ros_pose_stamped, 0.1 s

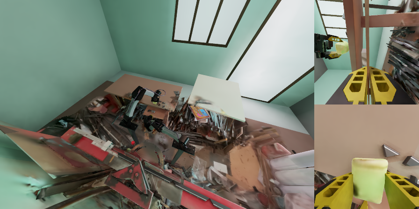R -484 -189 -19, -47 -19 -86, -26 96 -7, 53. L -313 -171 -155, -100 -1 -3, 3 9 -100, 2. Camera 355 182 920, -62 -25 -74, -38 93 0
right_pose: {position: {x: -0.4837, y: -0.1892, z: -0.0185}, orientation: {x: 0.118, y: -0.958, z: 0.067, w: 0.252}}
right_gripper: {position: 0.0531}
left_pose: {position: {x: -0.3128, y: -0.1714, z: -0.1554}, orientation: {x: -0.482, y: -0.532, z: 0.472, w: 0.511}}
left_gripper: {position: 0.0023}

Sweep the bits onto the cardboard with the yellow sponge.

right_pose: {position: {x: -0.5396, y: -0.1112, z: -0.0016}, orientation: {x: 0.026, y: -0.959, z: 0.012, w: 0.281}}
right_gripper: {position: 0.0428}
left_pose: {position: {x: -0.3097, y: -0.1673, z: -0.1239}, orientation: {x: -0.495, y: -0.507, z: 0.498, w: 0.500}}
left_gripper: {position: 0.0000}
